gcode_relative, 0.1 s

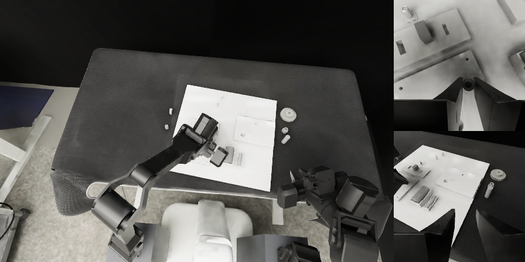R 226 -226 191, 77 25 -59, 31 -95 0, 24. L 357 34 34, 42 -26 -87, -52 -85 0, 10. Camera 19 55 854, 43 2 -90, 8 -100 2

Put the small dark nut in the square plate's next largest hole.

T2 G91 G1 X0.8 Y-0.3 Z1.1 A-0.2 B-0.4 C0.4 S5.0
